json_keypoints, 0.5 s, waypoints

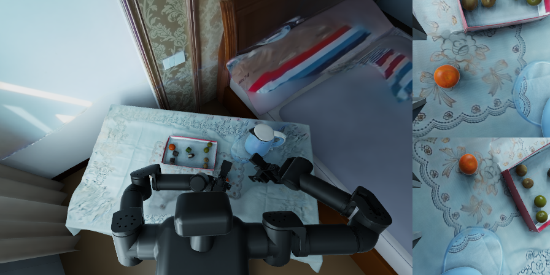R 309 -264 142, 26 34 -90, 78 -62 0, 50. L 268 -92 101, 32 -14 -94, -39 -92 1, 66. Camera 24 -17 1221, 42 0 -91, -1 -100 -1
{"right": {"points": [277.0, -304.7, 250.4, 281.2, -242.7, 141.9, 336.0, -286.1, 141.8]}, "left": {"points": [230.1, -74.7, 213.6, 251.7, -131.3, 101.5, 285.1, -51.8, 100.9]}}

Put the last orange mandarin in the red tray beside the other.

{"right": {"points": [276.4, -304.1, 250.3, 280.1, -242.0, 141.7, 335.8, -286.1, 141.6]}, "left": {"points": [239.1, -93.0, 192.7, 260.1, -149.0, 80.0, 294.4, -68.9, 80.2]}}
